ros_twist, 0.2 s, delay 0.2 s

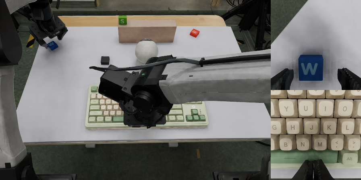R 178 5 44, 20 1 -98, 0 -100 -1, 0. L 510 338 31, 19 17 -97, 68 -73 0, 51. Camera -47 36 550, 54 -2 -84, -2 -100 1

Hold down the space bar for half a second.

right_twist: {linear: {x: -0.003, y: -0.001, z: 0.014}, angular: {x: 0.00, y: 0.00, z: 0.00}}
right_gripper: {position: 0.000}
left_twist: {linear: {x: 0.000, y: -0.003, z: 0.003}, angular: {x: 0.00, y: 0.00, z: 0.00}}
left_gripper: {position: 0.051}
